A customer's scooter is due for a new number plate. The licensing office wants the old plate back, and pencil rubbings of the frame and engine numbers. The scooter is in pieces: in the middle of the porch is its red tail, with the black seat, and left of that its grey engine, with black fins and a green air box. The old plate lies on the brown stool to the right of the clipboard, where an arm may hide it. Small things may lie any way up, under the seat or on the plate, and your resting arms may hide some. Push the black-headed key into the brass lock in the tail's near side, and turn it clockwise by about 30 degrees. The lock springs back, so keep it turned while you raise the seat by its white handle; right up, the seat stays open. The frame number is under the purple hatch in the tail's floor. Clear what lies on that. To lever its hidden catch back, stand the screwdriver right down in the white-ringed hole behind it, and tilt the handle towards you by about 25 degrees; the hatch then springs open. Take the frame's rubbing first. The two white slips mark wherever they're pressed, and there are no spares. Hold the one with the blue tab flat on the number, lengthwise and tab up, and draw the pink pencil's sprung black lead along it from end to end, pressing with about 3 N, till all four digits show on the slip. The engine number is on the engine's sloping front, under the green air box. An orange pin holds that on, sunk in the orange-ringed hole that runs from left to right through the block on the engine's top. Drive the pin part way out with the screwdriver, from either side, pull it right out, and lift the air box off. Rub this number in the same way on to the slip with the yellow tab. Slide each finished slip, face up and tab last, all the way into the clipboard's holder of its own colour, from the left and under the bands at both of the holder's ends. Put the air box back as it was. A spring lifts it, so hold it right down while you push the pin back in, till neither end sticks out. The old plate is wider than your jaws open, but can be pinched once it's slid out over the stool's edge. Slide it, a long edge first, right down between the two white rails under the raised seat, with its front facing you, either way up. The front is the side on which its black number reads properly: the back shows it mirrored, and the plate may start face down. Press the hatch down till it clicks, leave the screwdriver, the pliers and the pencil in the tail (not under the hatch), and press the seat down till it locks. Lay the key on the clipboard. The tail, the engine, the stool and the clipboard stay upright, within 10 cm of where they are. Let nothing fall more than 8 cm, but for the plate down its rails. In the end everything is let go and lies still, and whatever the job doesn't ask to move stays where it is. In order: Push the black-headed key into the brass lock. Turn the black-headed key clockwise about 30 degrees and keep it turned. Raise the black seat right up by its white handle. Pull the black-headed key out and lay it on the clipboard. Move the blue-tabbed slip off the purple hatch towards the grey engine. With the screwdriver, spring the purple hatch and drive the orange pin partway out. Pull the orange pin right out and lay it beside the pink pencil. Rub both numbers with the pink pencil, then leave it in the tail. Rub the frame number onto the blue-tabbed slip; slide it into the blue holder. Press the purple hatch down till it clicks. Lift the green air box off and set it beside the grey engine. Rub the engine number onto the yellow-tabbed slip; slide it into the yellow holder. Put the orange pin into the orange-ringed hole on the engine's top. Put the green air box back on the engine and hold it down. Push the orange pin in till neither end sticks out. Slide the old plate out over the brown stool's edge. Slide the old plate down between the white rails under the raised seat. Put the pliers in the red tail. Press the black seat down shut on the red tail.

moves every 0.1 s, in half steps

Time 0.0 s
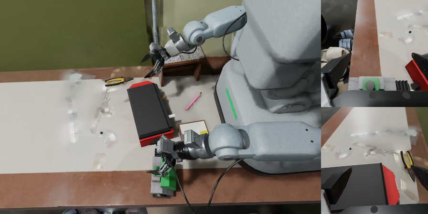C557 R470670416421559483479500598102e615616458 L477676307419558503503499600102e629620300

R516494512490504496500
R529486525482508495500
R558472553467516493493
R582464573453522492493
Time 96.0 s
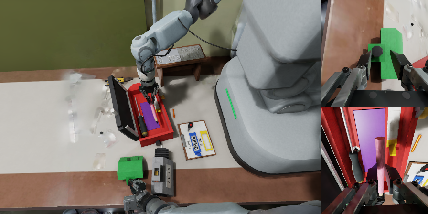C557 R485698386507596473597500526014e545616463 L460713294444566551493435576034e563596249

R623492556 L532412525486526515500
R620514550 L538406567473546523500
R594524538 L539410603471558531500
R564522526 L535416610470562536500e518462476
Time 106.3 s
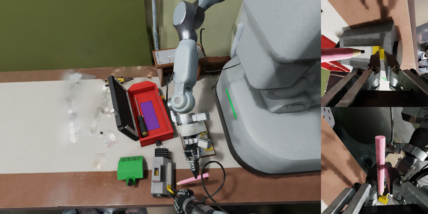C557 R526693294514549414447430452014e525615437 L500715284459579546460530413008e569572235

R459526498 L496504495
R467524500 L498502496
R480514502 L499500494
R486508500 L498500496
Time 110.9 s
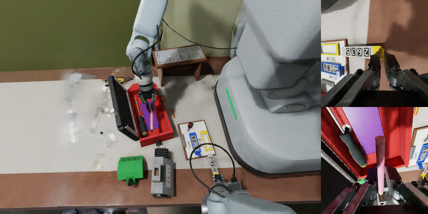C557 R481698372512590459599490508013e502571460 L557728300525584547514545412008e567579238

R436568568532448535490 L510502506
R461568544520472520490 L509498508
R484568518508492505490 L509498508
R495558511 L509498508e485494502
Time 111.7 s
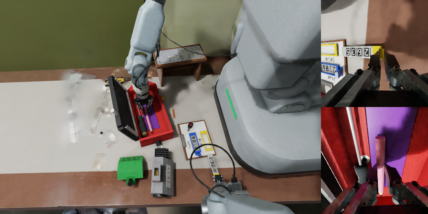C557 R474716379508596472597500526013e498576448 L557728299525585547514545412008e565578238

R496504502 L508496510
R499502502500500500514 L508498510
R499502502500500500514 L506498506
R499502502500500500511 L504498505
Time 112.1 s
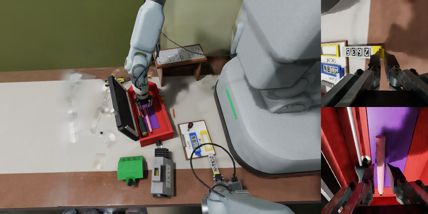C557 R474716379507596472597500526024e498576448 L558728300526584548514545412008e564579238

L505500503
L503500502
hold
L503500502
L503500502
L503500502
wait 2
L502500504
L503500507498498499494
L502502508
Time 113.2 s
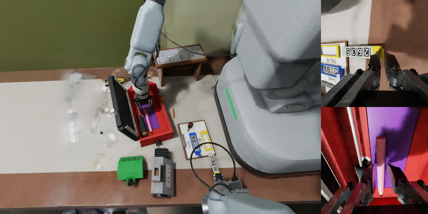C557 R474716379507596472597500526025e498576448 L558728301526584547515545412008e564579238

L501502510
L497502505
Le489498502
L498500503e486498503
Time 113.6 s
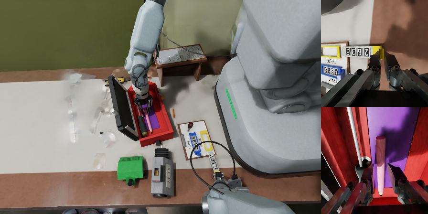C557 R474716379507596472597500526025e498576448 L558728302526584547515545412008e563579239

L497500505
L497500512
L495500516
L493500522
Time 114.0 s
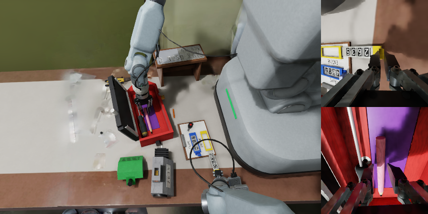C557 R474716379507596472597500526025e498576448 L558728304526584547515545412008e562579239

L493500526
L490498534
L492498540
L491500544e475510513
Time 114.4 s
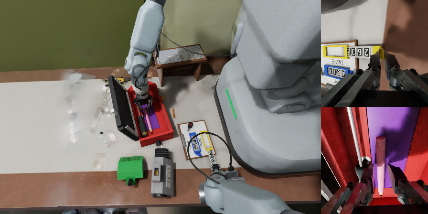C557 R474716379507596472597500526025e498576448 L557728311526584547516545412008e560581241

L491500544e475510513
L492500540
L494500539
L492498540503500499493
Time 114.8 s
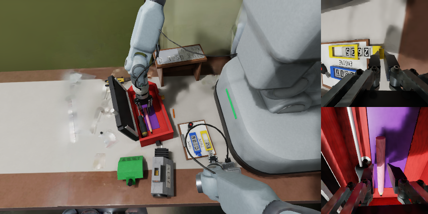C557 R474716379507596472597500526025e498576448 L555728320526584548515545412008e556584243

L492498540
L492500535
L492500535
L494500529
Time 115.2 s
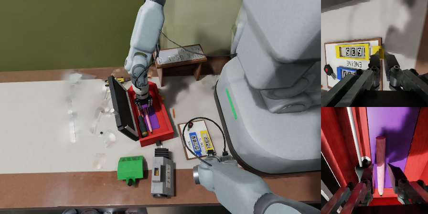C557 R474716379507596472597500526025e498576448 L554729327526584548516546412008e554586245

L494500525
L494500517
L496500514
L497500505
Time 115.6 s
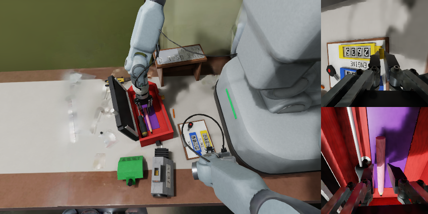C557 R474716379507596472597500526025e498576448 L554729330526584548516546412008e553587247

hold
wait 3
R499486502 L497498501500500500514
R498472503 L497498501500500500512
R498446506499504502500 L496490495500500500510
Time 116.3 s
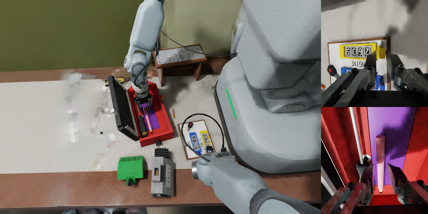C557 R474713380507596472597500525025e499574450 L554728330526583548516546413018e553587246

R503428507499508502500 L495482490
R517436492499528509500 L487466480
R533452478497546517500 L481452474
R558468475494548513500 L467448489501480491500
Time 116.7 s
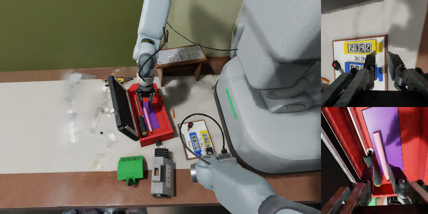C557 R476702380491596473600509499025e503571461 L551721326527583549519545413019e555582243

R558474475491548511500 L458448507501460479500
R545476477490546512500 L450450508503450473500
R545478481488546511500e538540529 L442452506503444469500
R543480484486550510500e535536520 L437456491501444468507
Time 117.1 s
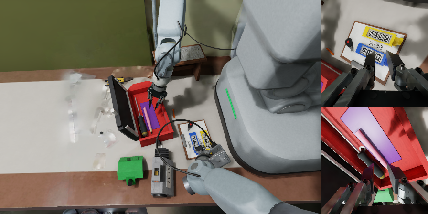C557 R484698377471592473591517462025e512581470 L542710329523576561560538430020e558577240

R540480490487550509500 L434456482503444469507
R545482493482558505500 L429458470503444469507
R544478494479566503500 L431460463504444467500
R547482501478572498500e553560505 L425460455504444467500
